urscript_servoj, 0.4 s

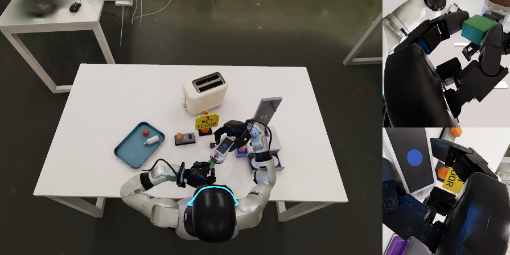R joints -48 -41 16 15 2 -9 72, 288 -86 181, -47 26 -85, 47 88 1, 46, tips 3 56 133, 1 112 128, -40 45 61. L joints -27 54 -31 -47 88 -31 26, 197 -20 175, 74 -55 -38, 61 79 4, 29, tips -3 -68 131, -3 -103 133, -41 -42 56. Camera -120 48 1046, 50 1 -87, 1 -100 0
servoj([-0.8373, -0.7206, 0.2856, 0.2620, 0.0403, -0.1517, 1.2546]) # right
rq_move(131) # right
set_thumb([0.003, 0.056, 0.133]) # right
set_index([0.001, 0.112, 0.128]) # right
set_middle([-0.040, 0.045, 0.061]) # right
servoj([-0.4752, 0.9443, -0.5494, -0.8261, 1.5389, -0.5483, 0.4550]) # left
rq_move(176) # left
set_thumb([-0.003, -0.068, 0.131]) # left
set_index([-0.003, -0.103, 0.133]) # left
set_middle([-0.041, -0.042, 0.056]) # left

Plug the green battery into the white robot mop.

rq_move(255) # right
set_index([0.001, 0.112, 0.129]) # right
servoj([-0.5235, 0.8870, -0.5892, -0.7649, 1.5655, -0.5634, 0.4525]) # left
rq_move(255) # left
